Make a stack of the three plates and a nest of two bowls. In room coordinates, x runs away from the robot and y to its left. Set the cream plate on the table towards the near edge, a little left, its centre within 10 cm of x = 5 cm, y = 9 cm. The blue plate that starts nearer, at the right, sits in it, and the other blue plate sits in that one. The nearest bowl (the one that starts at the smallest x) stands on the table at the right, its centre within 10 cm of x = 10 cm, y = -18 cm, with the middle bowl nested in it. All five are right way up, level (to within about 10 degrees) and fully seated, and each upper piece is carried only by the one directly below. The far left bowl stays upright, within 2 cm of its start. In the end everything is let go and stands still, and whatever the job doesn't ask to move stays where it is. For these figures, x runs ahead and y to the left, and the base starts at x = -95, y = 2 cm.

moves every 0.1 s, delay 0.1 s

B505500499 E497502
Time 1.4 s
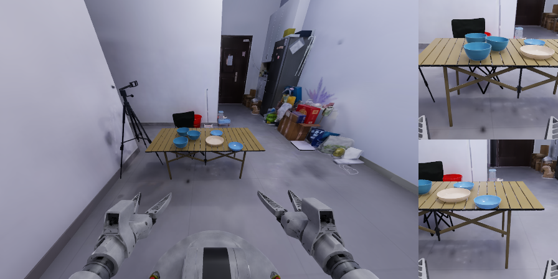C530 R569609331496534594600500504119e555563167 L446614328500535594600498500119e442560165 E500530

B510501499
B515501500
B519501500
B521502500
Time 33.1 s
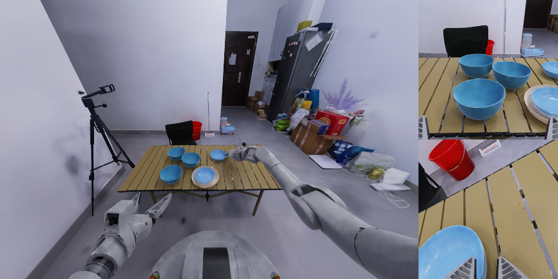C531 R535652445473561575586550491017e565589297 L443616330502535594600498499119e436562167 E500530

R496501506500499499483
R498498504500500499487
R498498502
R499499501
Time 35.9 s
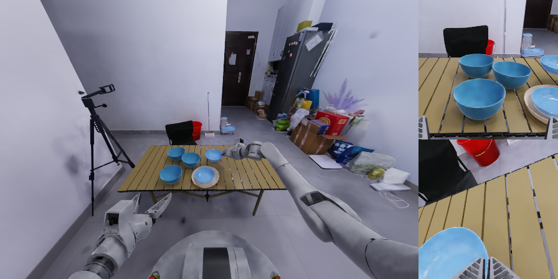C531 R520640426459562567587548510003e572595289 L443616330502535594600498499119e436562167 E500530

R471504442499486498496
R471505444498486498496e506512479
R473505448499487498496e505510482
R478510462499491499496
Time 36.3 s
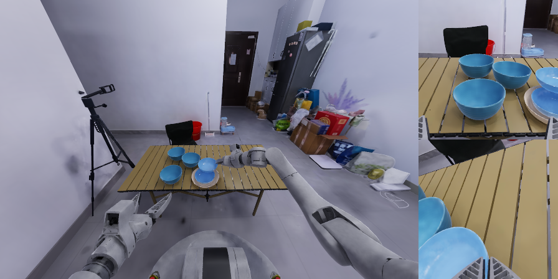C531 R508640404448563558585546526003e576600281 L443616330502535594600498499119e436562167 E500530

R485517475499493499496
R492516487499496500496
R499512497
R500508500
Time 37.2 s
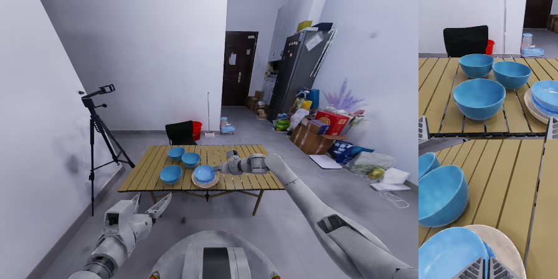C531 R504646397445564554583546530003e577602277 L443616330502535594600498499119e436563167 E500530

hold
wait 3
R502503498 L496503507498500499495
R504505496500500499496 L493506515496500498495
R504503497500500499514 L487510532493501496480
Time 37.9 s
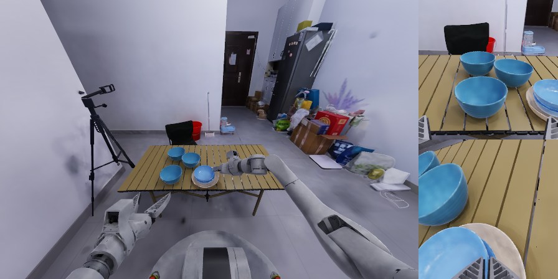C531 R505648397445564554584546530003e578602277 L441618332502538593600497499114e434571173 E500530

R502500499500500499508 L481513545491502495482
R501499500500500499507 L478512556490502494473
L476512562489502494481
R503492501 L474513565488502493472e456552619
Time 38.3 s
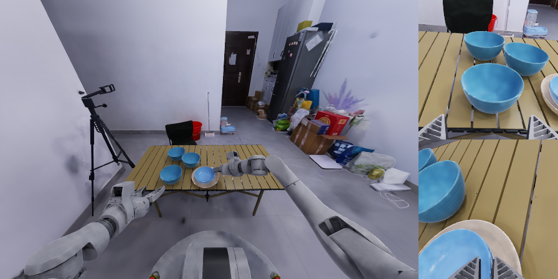C531 R505648396446565554584545530012e579602276 L432627349507553585599489499073e425593198 E500530

R505486502e508496504 L473511566489502493481e426509603
R514475504502503500507e511496501 L468510559490502497476
R522469504504505498507 L465515554488501497486e429466572
R534471490505506497508 L467509541491500499489e451470554
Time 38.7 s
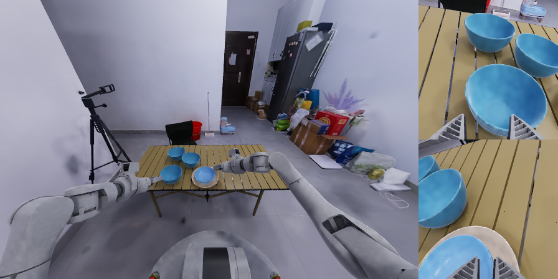C531 R510639398448564557585544528017e582602274 L426635370517565574597478498036e406599230 E500530

R543477474505507496506 L474499528496499501500
R549485464505508495508 L493498513
R549488460504508495506 L498499504e487487500
R550489459504508496507e531499444 Le484484493
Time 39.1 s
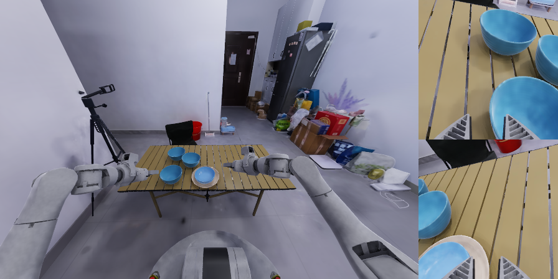C531 R530629387459561568591536521026e590603260 L421634378517567572597478498033e396592242 E500530

R550488459504508496505e529495441 L495502499
R550489458504508495507 L497501499
R548489458504507495506 Le489487495
R542492462503507496507 Le484481494
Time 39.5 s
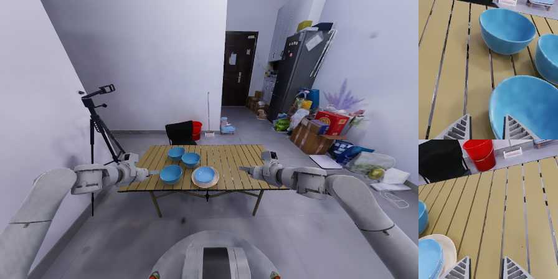C531 R551620373472557577595529513034e598602238 L421634378516567572598478499033e392588240 E500530

R537494466503506497505 L496502500
R524497477502504498500
R513501484 Le486481495
R507499494 Le486481495
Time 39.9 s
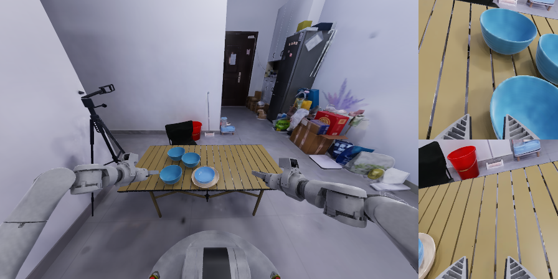C531 R562618363478556580596526508038e599599223 L420634378516567572598478499033e389584239 E500530

R503500497 L497501499
hold
L502500500
hold
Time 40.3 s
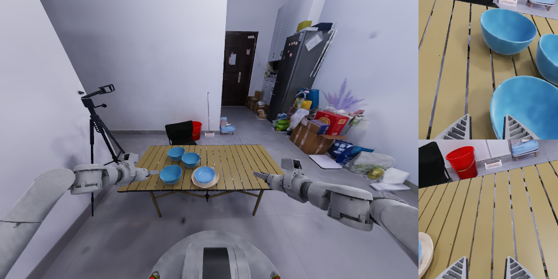C531 R563618363478556580596526508038e599599221 L420635377516568572598479499033e387581239 E500530

hold
hold
hold
hold
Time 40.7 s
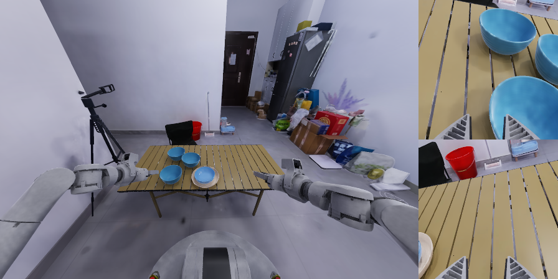C531 R563618363479556580596526508038e599599221 L420634378516568572598479499033e387581239 E500530

hold
L502505505
L503510510
L504513518501500500495
L505515522501500500495e497495516
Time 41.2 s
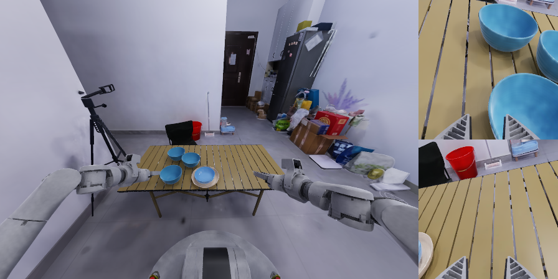C531 R563618363478556580596526508038e599599221 L421640381516568571598479499030e387581242 E500530

L503511519501500500491e496494515
L499505516501499500494
L501504512501500500490
L501504511501500500493
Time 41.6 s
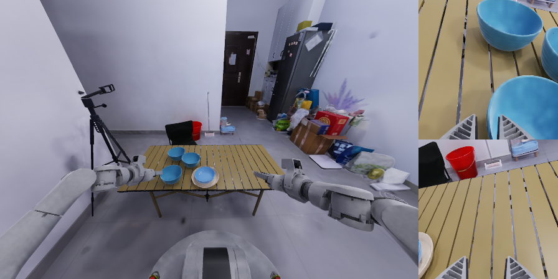C531 R563618363478556580596526508038e599599221 L423644386516568572598478499017e387580246 E500530

L500501507501500500484
L500498504501500500487
L500498502501500500495
L500498502501500500495
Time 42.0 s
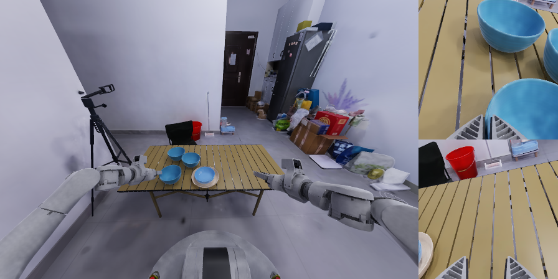C531 R563618363478556580596526508038e599599221 L422645388515568572598479500006e387580248 E500530

L501498501500500500495
L502491501
L501484500
L500471500
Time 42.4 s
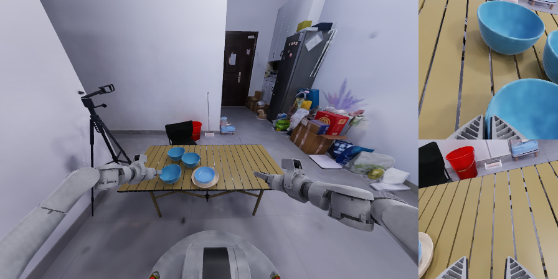C531 R563618363478556580596526508038e599599221 L423642388515568572598478500006e387580248 E500530

L500464500
L500470501e492486504
L500478501e490483503
L497488501
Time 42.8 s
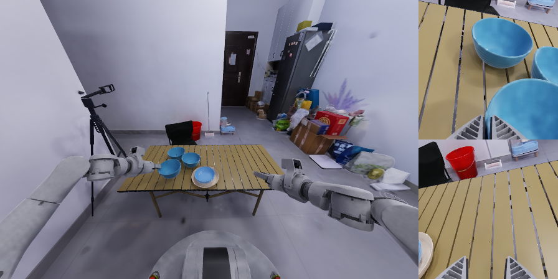C531 R563618363478556580596526508038e599599221 L423631388516568572598478500006e385577250 E500530

L498495501
L499497501
L500497501
L500497501
L500498501
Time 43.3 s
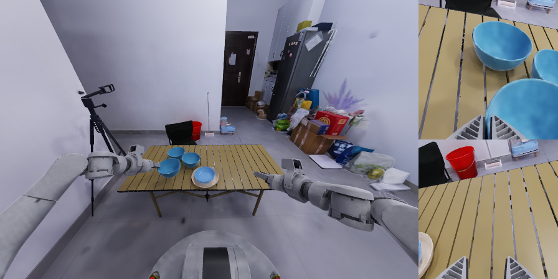C531 R563618363478556580596526508038e599599221 L423630388515568572598478500006e384575250 E500530

L499498501
L499498501
hold
hold
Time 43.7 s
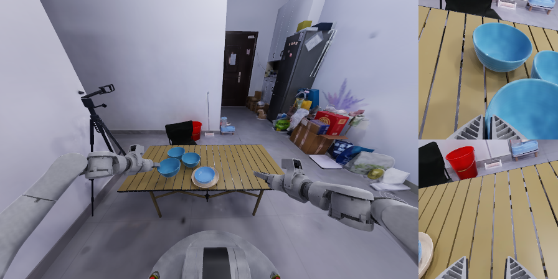C531 R563618363478556580596526508038e599599221 L423630388515568572598479500006e384575251 E500530

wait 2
L508497502500502500495
L516493503500503500495
L536493507500505500495
L553494510500507501495e503496528
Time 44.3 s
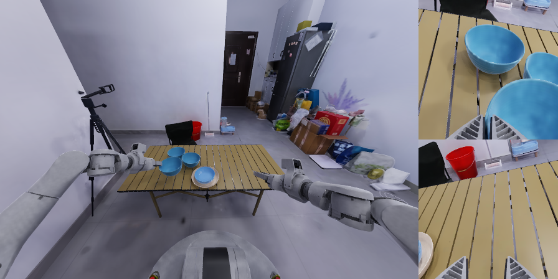C531 R563618363478556580596526508038e599599221 L430628389518568571598479496006e385575255 E500530

L564494514501508501495e507498535
L562493519502507501495
L567495519501507500495
L568495519501507500495
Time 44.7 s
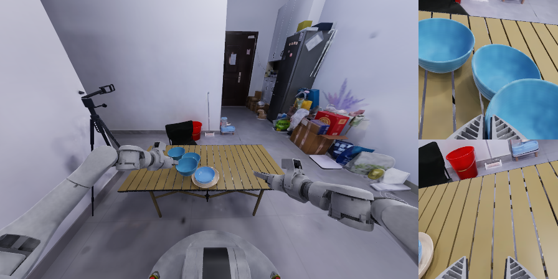C531 R563618363478556580596526508038e599599221 L457630393525569568597480485006e390577269 E500530

L569496519501508500495
L568497519501508500495
L568498518501508500495
L569499517501508500495e533498541
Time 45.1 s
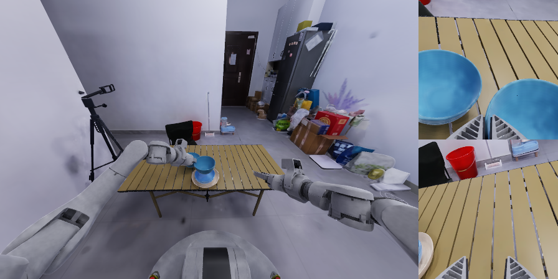C531 R563618363478556580596526508038e599599221 L485631399532569565595480474006e402580285 E500530

L570499516500508500495e535494540
L569496519501508500495
L571497518501508500495
L572499517501507499495
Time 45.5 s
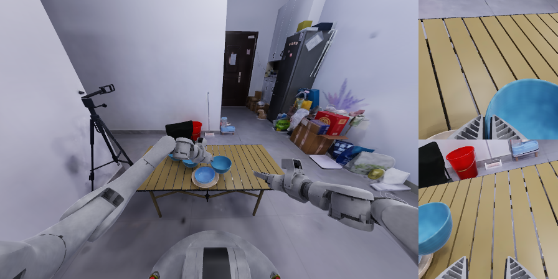C531 R563618363478556580596526508038e599599221 L512633404538570561591482464006e417578300 E500530

L568508516501508499495
L564517514500509500495
L540521510500505500495
L520521506
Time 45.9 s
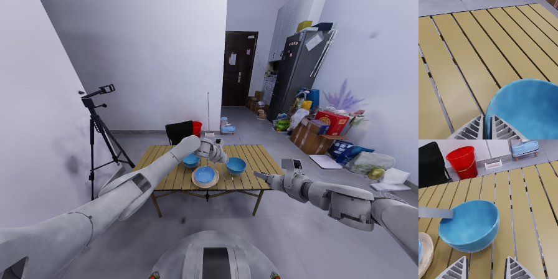C531 R563618362478556580596526508038e599599221 L535640409544570557587482455006e431574309 E500530

L507518502
L504512499
L502506499
L501504498
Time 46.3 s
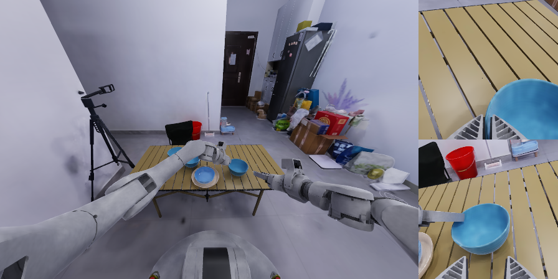C531 R563618363478556580596526508038e599599221 L536644410544569557587482455006e434574310 E500530

L501503499
L501502499
L501502499
L501502499
L501502499
L501502499
hold
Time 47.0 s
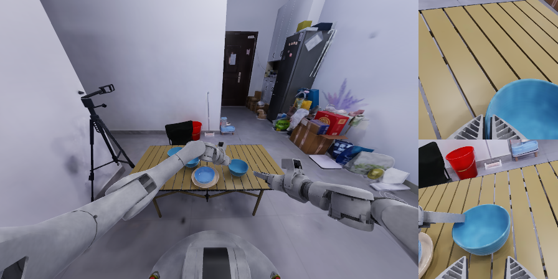C531 R563618363478556580596526508038e599599221 L537645410544569557587482455006e434574310 E500530

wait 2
L500501499500500500514
L500500499500500500513
L499492500500500500512
L498484502
L490474504500495500508
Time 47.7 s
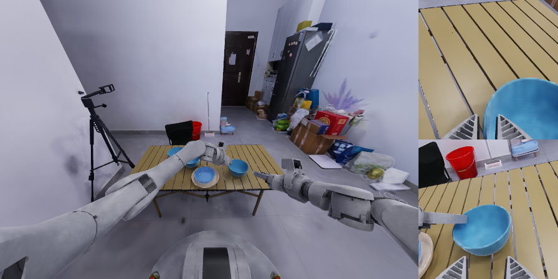C531 R563618363478556580596526508038e599599221 L537643409544569557587481455017e433574309 E500530

L482468505500491500507
L466478500500488499506
L450490496500486499500
L436501494500484499500
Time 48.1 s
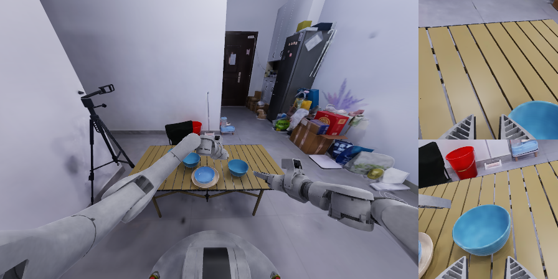C531 R563618363478556580596526508038e599599221 L523633411535569564593480470025e429579304 E500530

L432503494500484499500e481532465
L430503495500483499500e485530464
L433507490499484500500
L433504491500484499505
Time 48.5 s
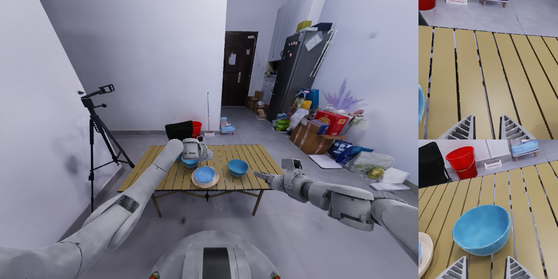C531 R563618363478556580596526508038e599599221 L496633411520568571598479493025e423589292 E500530

L431501495500483499505
L431502495500483499505e523533466
L436504492499484499500
L455508488498487497500
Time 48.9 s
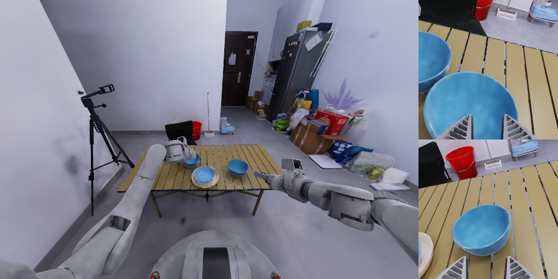C531 R563618363478556580596526508038e599599221 L465632411502567574596478518030e424598281 E500530

L457503492499488498500
L469500495500492499500
L484500497500496500500
L491500499
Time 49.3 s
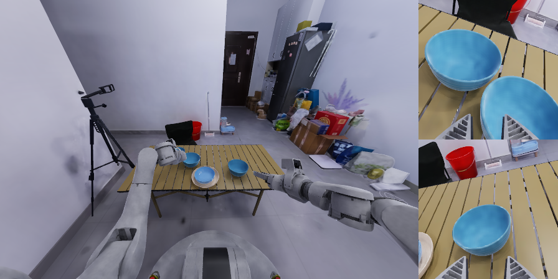C531 R563618363478556580596526508038e599599221 L452633409494567574593476529030e431603276 E500530

L495499500
L497499500
L496499500
L497499500
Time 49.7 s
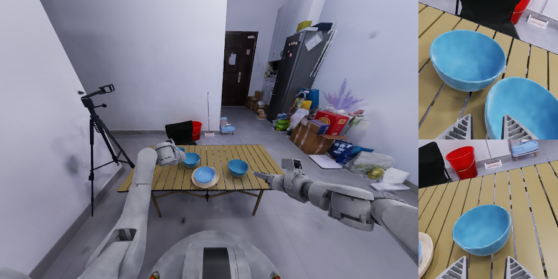C531 R563618363478556580596526508038e599599221 L451633409494567574593477530030e431603275 E500530

L498499500
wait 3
L499505505
L498510511
L499515518
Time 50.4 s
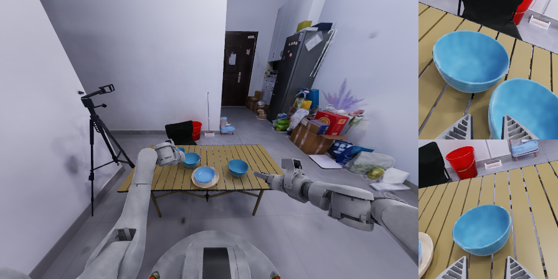C531 R563618363478556580596526508038e599599221 L450635411493567574593477530030e430602276 E500530

L498518523
L498515519500500500491e503496509
L499510514500500500491e507498507
L506508510500501498488
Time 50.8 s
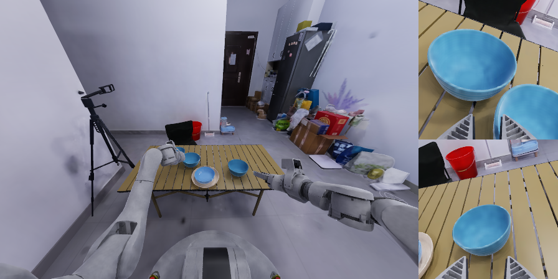C531 R563618363478556580596526508038e599599221 L449641418492567573593478531020e429601279 E500530

L504508509500501499493
L502504506501501500484
L501500503501500500487
Le504501501
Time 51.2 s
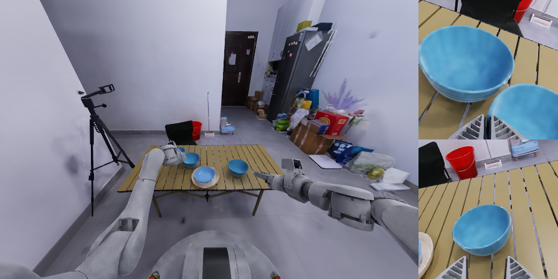C531 R563618363478556580596526508038e599599221 L449643420493567574593477530004e429600280 E500530

L502500501
L504500500
L504492500
L503484500
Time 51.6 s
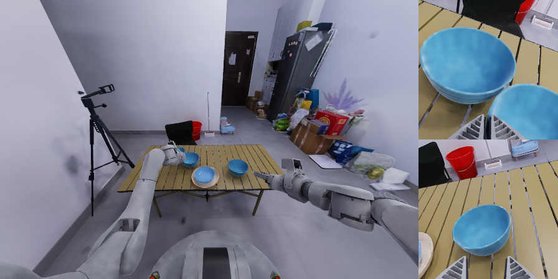C531 R563618363478556580596526508038e599599221 L449642420493567574593477530004e430600281 E500530

L501472501
L502464501
L503468502e517496513
L503476502e517497511
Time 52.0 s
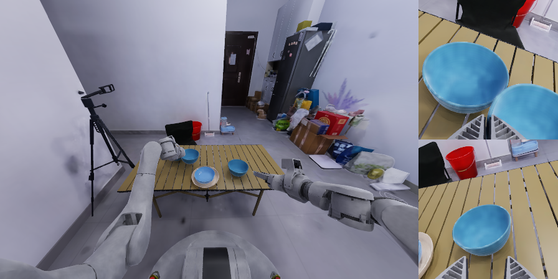C531 R563618363478556580596526508038e599599221 L449631420492567574592477530004e433599284 E500530

L504488501
L502495501
hold
hold
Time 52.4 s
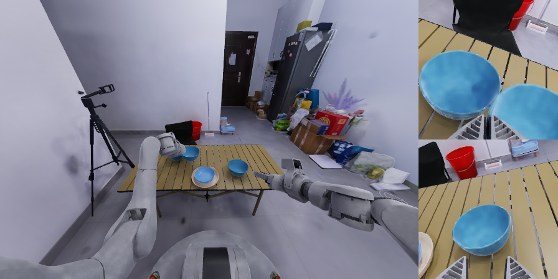C531 R563618363478556580596526508038e599599221 L450628420493567574593477530004e436599285 E500530

hold
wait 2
L508496499500504500497
L517492498500507500497
L539489497500512499497
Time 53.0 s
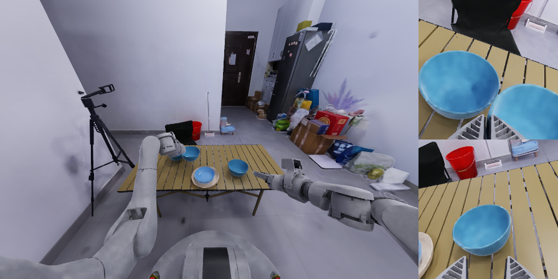C531 R563618363478556580596526508038e599599221 L452627420496567574594477526004e437598286 E500530

L556490495500515499497
L569493494501517499497
L572497493501517498497
L573499492500518498497
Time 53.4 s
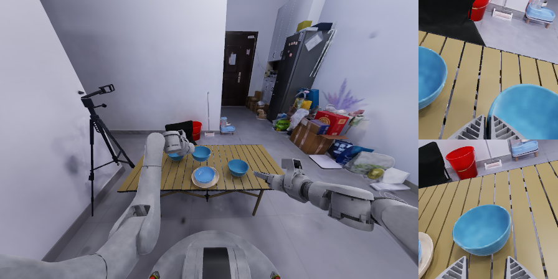C531 R563618363478556580596526508038e599599221 L477624417513567574597476505004e438597289 E500530

L571500492500518499497
L570500493501518499497
L569500493500518499497
L565499495500517499497e489478523
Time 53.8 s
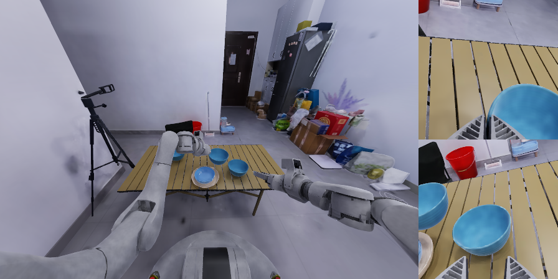C531 R563618363478556580596526508038e599599221 L507624412533566567594475479004e438592294 E500530

L566498495501517499497e489473526
L554507499501515500497
L549514499501515499497
L527522501501508499497
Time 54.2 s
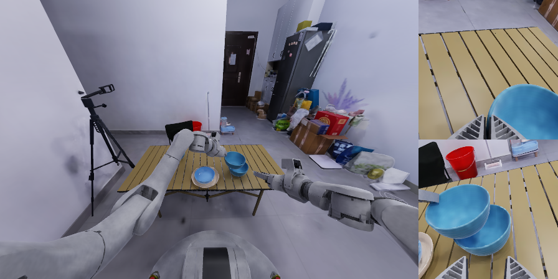C531 R563618363478556580596526508038e599599221 L533628408549566557586475456004e436585302 E500530

L509526504
L503522502e495499500
L501515500e495497501
L497505502
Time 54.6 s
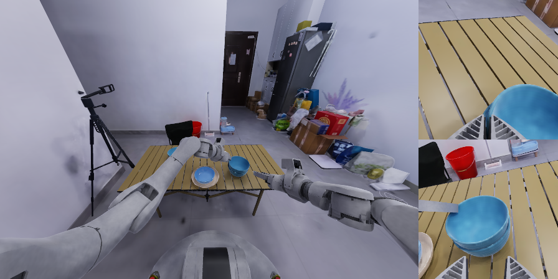C531 R563618363478556580596526508038e599599221 L536636409550565557585475454004e435583303 E500530

L499502501
hold
hold
L502504502
L504507504500500501497
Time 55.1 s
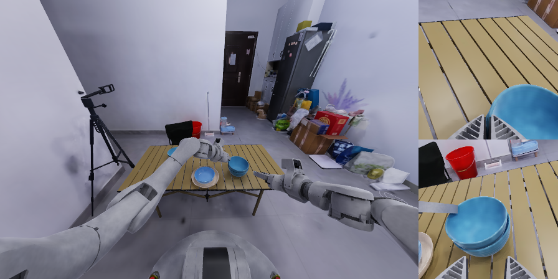C531 R563618363478556580596526508038e599599221 L536637409550565557585475454004e435582304 E500530

L502507504
L502505502
L501503501500500499514
L500502500500500500508
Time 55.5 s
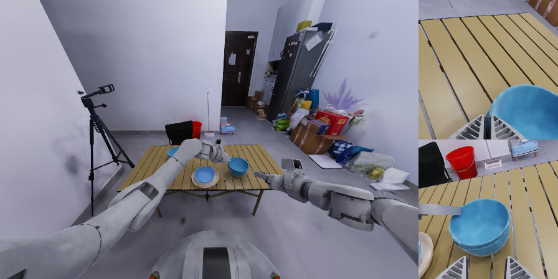C531 R563618363478556580596526508038e599599221 L536638410549566557586476454005e435582304 E500530

L499501500500500500508
hold
L498495500
L497488501
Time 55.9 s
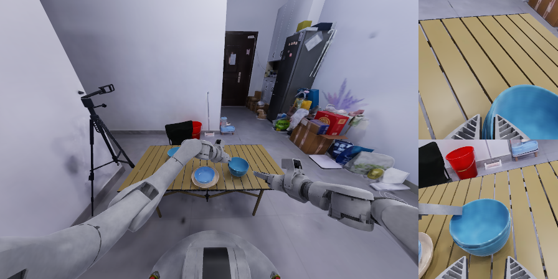C531 R563618363478556580596526508038e599599221 L536638410549565558586476454012e435581304 E500530

L495478500499500500507
L493471499499500500507
L491461489500501500515e489495501
L487455479500501500512e486499497
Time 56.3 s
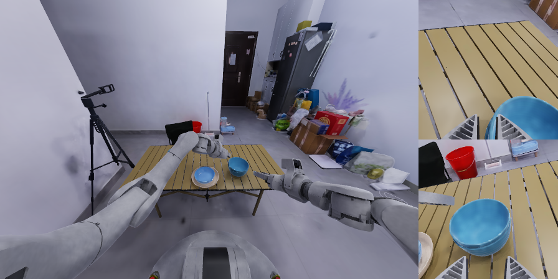C531 R563618363478556580596526508038e599599221 L534626408550566557585474455023e434581305 E500530

L482458479501500500515
L485465476501500500510
L493478479500501500509
L498487485500501501505e489494501
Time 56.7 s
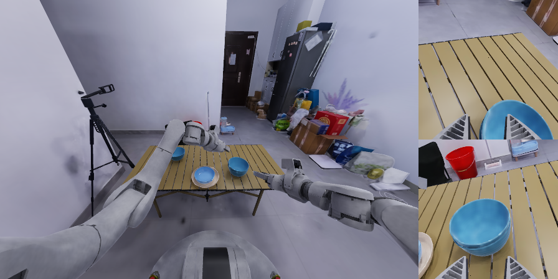C531 R563618363478556580596526508038e599599221 L527611401549565558586475455037e431581303 E500530

L499495493e487491503
L492497504
L497499502
L499499501
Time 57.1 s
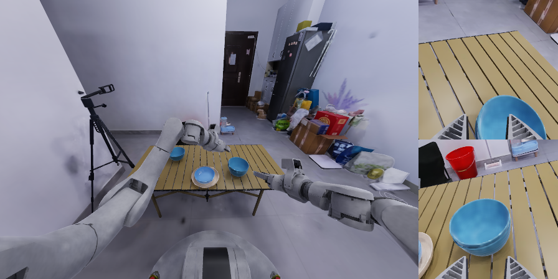C531 R563618363478556580596526508038e599599221 L527610399549566557586475455039e429580303 E500530

hold
hold
hold
hold
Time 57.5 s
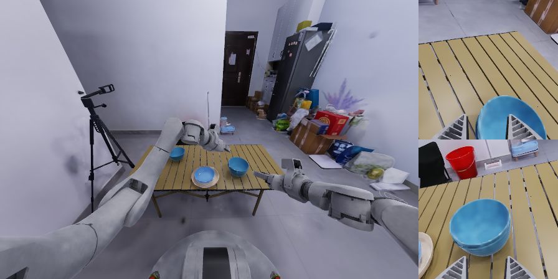C531 R563618363478556580596526508038e599599221 L527610399549565557586475455039e429580303 E500530

hold
hold
hold
hold
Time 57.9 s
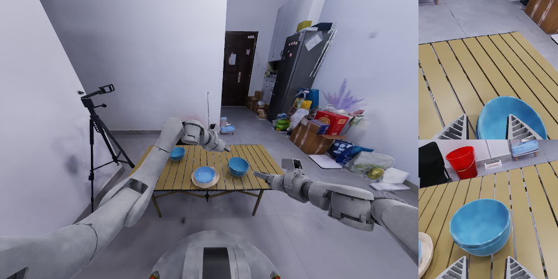C531 R563618363478556580596526508038e599599221 L527610399549565558586475455039e429580303 E500530

hold
hold
hold
hold
